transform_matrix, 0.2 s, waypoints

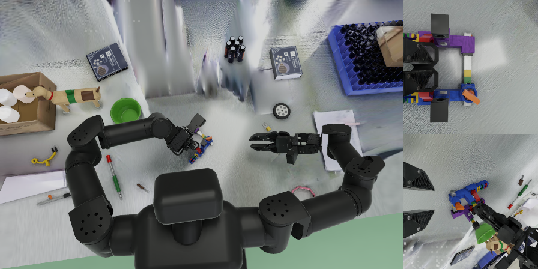R 339 -273 138, 18 87 -46, 73 20 65, 30. L 363 3 63, 19 -17 -97, -69 -72 -1, 12. Camera 43 -41 1224, 30 -1 -96, -4 -100 -1
right matrix: -0.658 0.732 0.177 0.339 0.452 0.196 0.870 -0.273 0.602 0.653 -0.460 0.138; gripper: 0.030
left matrix: 0.697 -0.691 0.190 0.363 -0.671 -0.723 -0.166 0.003 0.253 -0.012 -0.968 0.063; gripper: 0.012

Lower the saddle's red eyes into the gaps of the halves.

right matrix: -0.658 0.732 0.178 0.339 0.452 0.195 0.870 -0.273 0.602 0.653 -0.459 0.137; gripper: 0.031
left matrix: 0.700 -0.691 0.181 0.362 -0.673 -0.722 -0.158 0.002 0.240 -0.011 -0.971 0.055; gripper: 0.000
